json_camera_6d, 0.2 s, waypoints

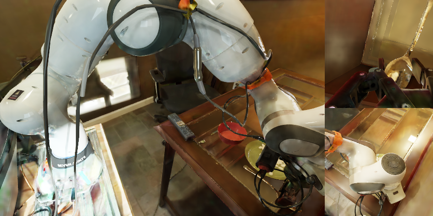R 377 284 546, 1 81 59, 67 -44 60, 42. Camera 577, -3 -81 -59
{"arm": {"position": [0.377, 0.284, 0.546], "rotation": [-0.744, -0.392, 0.541, 0.668, -0.443, 0.598], "gripper": 0.042}}

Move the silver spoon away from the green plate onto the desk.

{"arm": {"position": [0.366, 0.272, 0.557], "rotation": [-0.751, -0.373, 0.546, 0.660, -0.460, 0.594], "gripper": 0.037}}
